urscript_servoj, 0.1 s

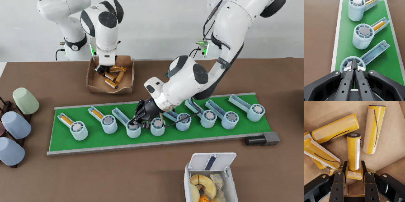R joints 29 -18 9 -161 -1 132 -12, 246 -229 29, -14 -17 -98, 77 -63 0, 28. L joints 2 40 -47 -100 -12 153 66, 581 -86 98, 3 -64 -77, -100 -8 3, 0. Camera 1055 -47 880, -59 4 -80, 4 100 2
servoj([0.5051, -0.3077, 0.1499, -2.8176, -0.0178, 2.3125, -0.2077]) # right
rq_move(172) # right
servoj([0.0304, 0.6939, -0.8131, -1.7529, -0.2171, 2.6629, 1.1563]) # left
rq_move(254) # left

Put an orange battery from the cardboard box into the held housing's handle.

servoj([0.5022, -0.2658, 0.1552, -2.8004, -0.0218, 2.3348, -0.1936]) # right
rq_move(173) # right
servoj([0.0208, 0.6989, -0.8033, -1.7572, -0.2060, 2.6892, 1.1629]) # left
rq_move(255) # left
